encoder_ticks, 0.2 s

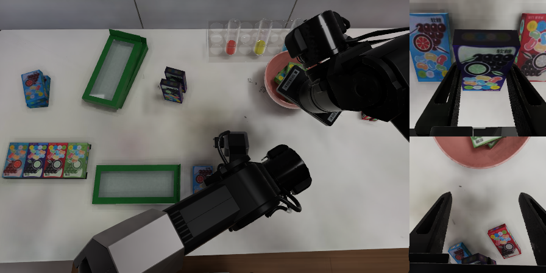R joints 26 124 -121 67 -12 60, 405 -170 152, 37 -3 -93, -55 -81 -19, 67. L joints -61 141 -129 70 15 -59, 257 -43 51, 24 0 -97, -2 -100 0, 45. Camera 183 14 622, 30 -1 -95, -2 -100 0
2349,3455,671,2805,1907,2731,67,1357,3655,575,2846,2219,1377,45

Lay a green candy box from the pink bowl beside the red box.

2321,3521,581,2785,1853,2544,60,1354,3643,593,2830,2219,1375,41
